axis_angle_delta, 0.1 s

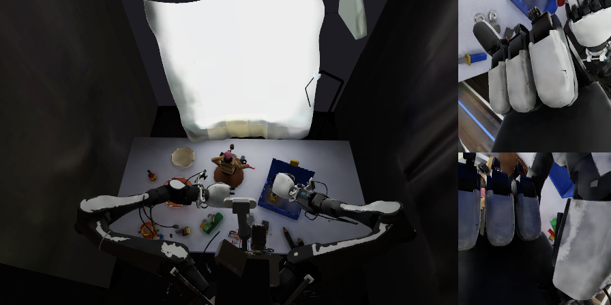R 377 -217 106, 14 -9 -99, -55 -84 0, 15, tips 34 94 73, 35 53 77, 22 77 10, 38 76 -3, 52 74 -17. L 309 91 143, 0 0 -100, -3 -100 0, 33, tips 32 -97 74, 33 -39 77, 21 -71 12, 36 -70 -1, 51 -70 -13. Camera -127 9 1200, 53 3 -85, 4 -100 -2

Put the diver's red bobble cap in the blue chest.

right position: 0.5 -1.4 -1.6; rotation: -0.09 -0.28 -0.96 2.0; gripper: 0.0; thumb: 0.0 0.0 0.0; index: 0.0 0.0 0.0
left position: 0.0 0.0 0.0; gripper: 3.8; thumb: 0.0 0.0 0.0; index: 0.0 -0.1 0.0
